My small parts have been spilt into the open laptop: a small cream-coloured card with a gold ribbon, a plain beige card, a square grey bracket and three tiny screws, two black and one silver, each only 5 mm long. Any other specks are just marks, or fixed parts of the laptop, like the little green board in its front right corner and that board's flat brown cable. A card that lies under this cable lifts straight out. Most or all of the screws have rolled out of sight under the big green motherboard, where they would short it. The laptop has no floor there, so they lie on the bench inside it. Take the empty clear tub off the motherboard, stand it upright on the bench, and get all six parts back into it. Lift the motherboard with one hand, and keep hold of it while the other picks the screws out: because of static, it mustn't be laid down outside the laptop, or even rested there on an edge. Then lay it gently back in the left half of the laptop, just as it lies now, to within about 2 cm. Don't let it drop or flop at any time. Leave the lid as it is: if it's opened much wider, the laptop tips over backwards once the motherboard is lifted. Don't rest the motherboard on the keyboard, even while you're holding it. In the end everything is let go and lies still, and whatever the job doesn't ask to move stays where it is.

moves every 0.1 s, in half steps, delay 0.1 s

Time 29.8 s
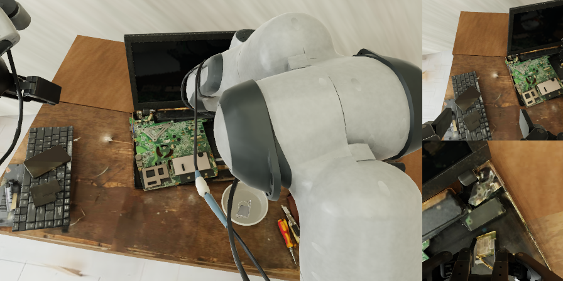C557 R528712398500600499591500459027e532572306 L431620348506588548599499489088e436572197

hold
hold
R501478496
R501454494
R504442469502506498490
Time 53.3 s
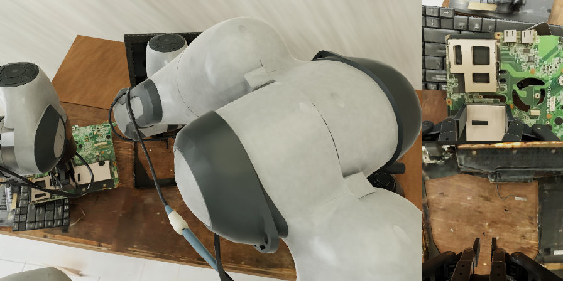C557 R486705381501600500600499507020e521565295 L429697350499600501475499597053e438544273

R496516503
R496516503
R494514503
R494514503
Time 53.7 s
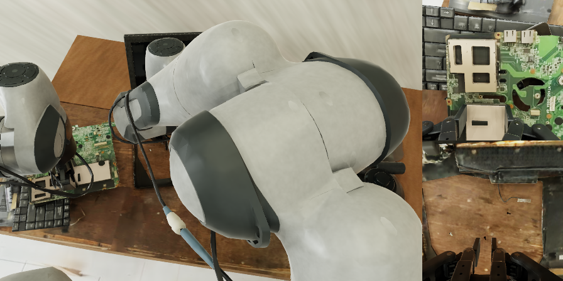C557 R486708381501600500600499507020e520567296 L429697350499600501475499597053e438544273

R496508503
hold
hold
hold
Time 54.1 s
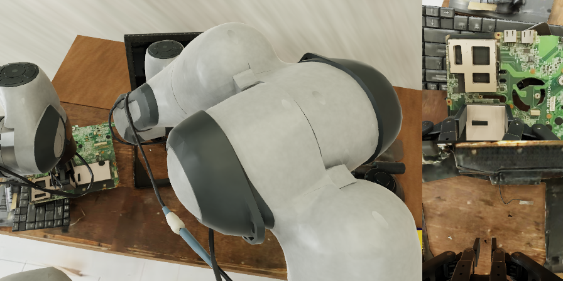C557 R485709382501600500600499506020e520568297 L429697350499600501475499597053e438544273

hold
hold
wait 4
R499506496
R501512494
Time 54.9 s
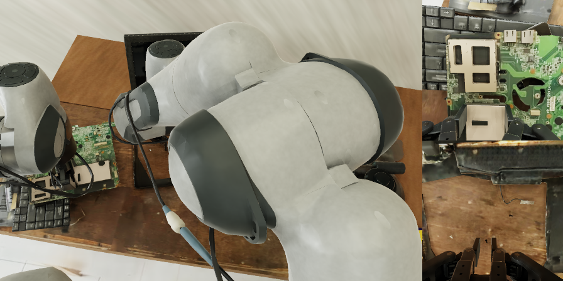C557 R485709381500600499600500507020e520568297 L429697350499600501475499597053e438544273

R501516496
R500518502
R498514502
R499512504
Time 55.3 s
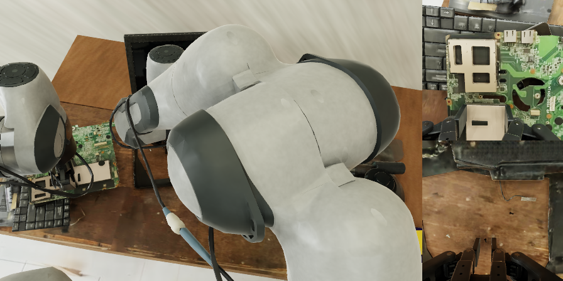C557 R486712380500600500600500507020e520568298 L429697350499600501475499597053e438544273

R499508504
R499510504
R498510502
R498510502
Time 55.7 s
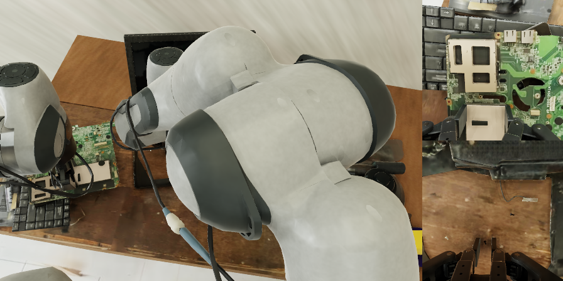C557 R485713380500600500600500507020e520569298 L429697350499600501475499597053e438544273

R498510502
R498512502
R500500500
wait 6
R500500500500500500480
R500500500500500500480
R500500500500500500483
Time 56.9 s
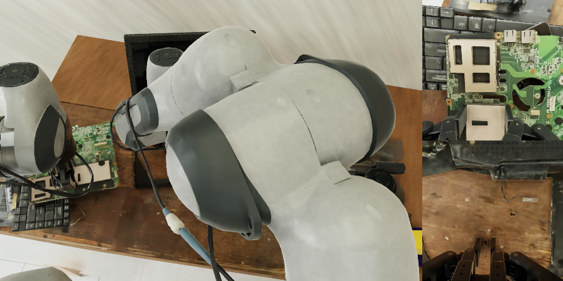C557 R485713380500600500600500507008e519569298 L429697350499600501475499597053e438544273

R500500500500500500493
hold
hold
R502476500
R502452498
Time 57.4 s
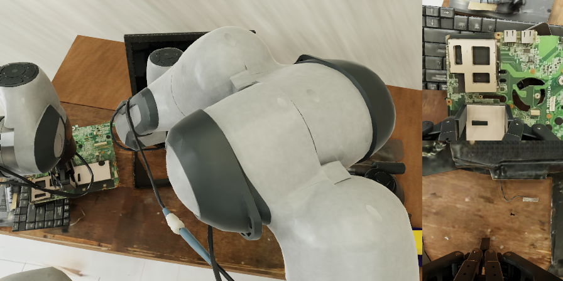C557 R485712381500600500600500507002e521567296 L429697350499600501475499597053e438544273

R534436473
R564440451500498498498
R575470443
R562490452
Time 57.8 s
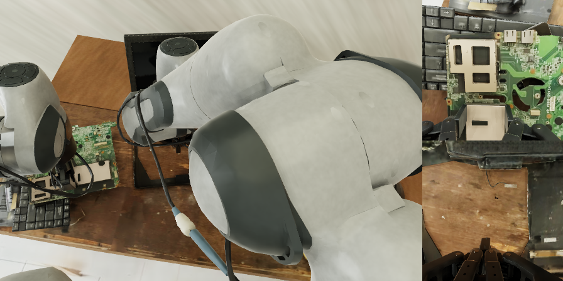C557 R495700373500600500600500507002e526559290 L429697350499600501475499597053e438544273

R555504457500498500498
R540502472
R541494470
R544498465500496500498
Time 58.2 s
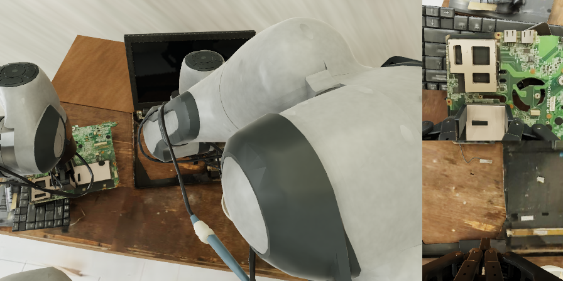C557 R505701365500600499600500508002e533554283 L429697350499600501475499597053e438544273

R562502452
R543498470
R539496470
R545500467
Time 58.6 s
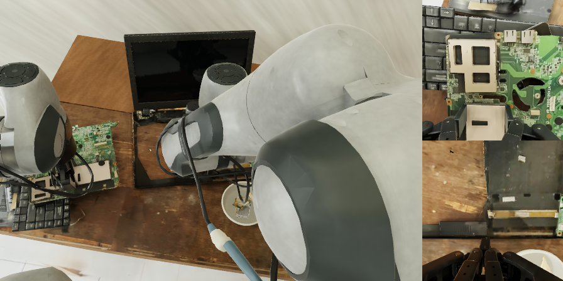C557 R514701357500600499600500509002e537550278 L429697350499600501475499597053e438544273

R563500454500498498498
R543496470
R537496471
R547500467500498500498
